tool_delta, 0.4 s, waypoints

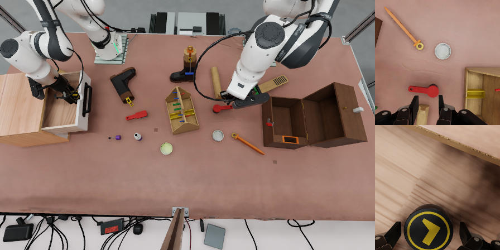R -617 805 442, 0 100 0, -47 0 88, 88. L 195 650 333, 0 100 0, -97 0 -24, 33. Camera 936, 0 95 32, 100 0 0

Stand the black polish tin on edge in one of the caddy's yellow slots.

R500499500500500500460 L500500500500500500499
